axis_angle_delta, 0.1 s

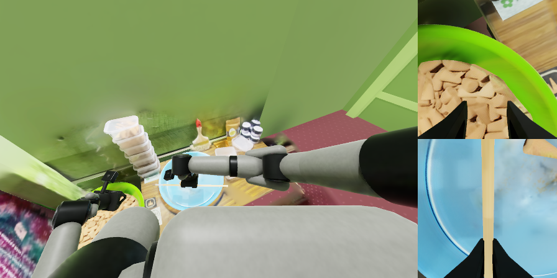R 354 146 404, 0 0 -100, 100 -3 0, 6. L 294 455 413, 49 -5 -87, -10 -99 0, 32. Base. Camera 64 59 1004, 71 1 -71, 0 -100 -1

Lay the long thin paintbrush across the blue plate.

right position: -0.1 0.6 0.1; rotation: 0.51 -0.20 -0.83 0.7; gripper: 0.0
left rotation: 0.46 0.59 -0.66 0.3; gripper: 3.3
base: 0.0 0.0 0.0
